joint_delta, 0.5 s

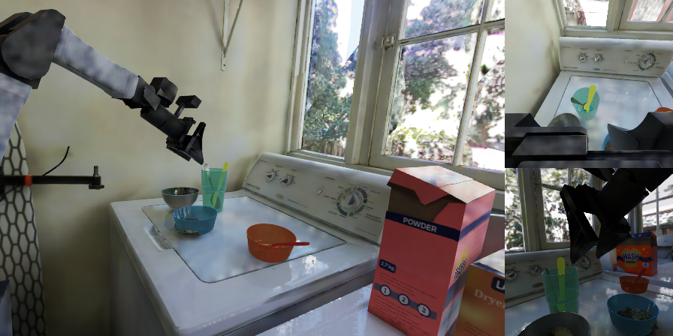R joints 34 108 91 -16 21 13, 466 256 183, 85 14 -52, 16 -99 0, 72. Camera 166 -511 293, 55 82 -15, 83 -55 8

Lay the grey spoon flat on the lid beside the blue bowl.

R553541461700624432480
